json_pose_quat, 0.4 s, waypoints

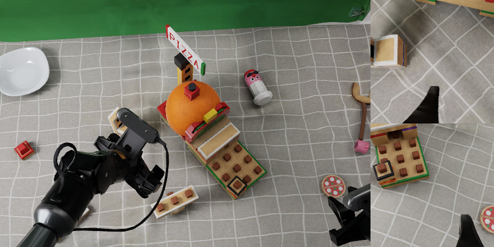R 242 -250 171, 66 25 -71, 35 -94 0, 35. L 355 108 113, 33 -30 -90, -68 -73 0, 74. Camera 94 41 929, 38 -3 -92, -7 -100 0
{"right": {"position": [0.242, -0.250, 0.171], "rotation": [0.069, -0.911, -0.163, -0.373], "gripper": 0.035}, "left": {"position": [0.355, 0.108, 0.113], "rotation": [0.082, 0.907, -0.355, 0.213], "gripper": 0.074}}

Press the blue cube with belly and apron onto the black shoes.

{"left": {"position": [0.421, 0.179, 0.117], "rotation": [0.094, 0.903, -0.346, 0.239], "gripper": 0.073}}
